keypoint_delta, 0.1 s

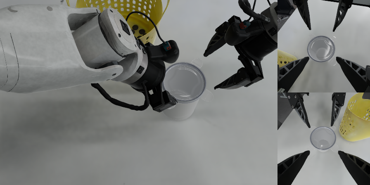R 169 648 357, -57 82 -12, -20 0 98, 82. L 58 651 324, 50 85 14, 27 0 -96, 81. Camera 809, 0 91 42, 100 0 0

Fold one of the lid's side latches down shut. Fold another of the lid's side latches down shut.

R496501499501500500500499500 L492503503504496492509496502
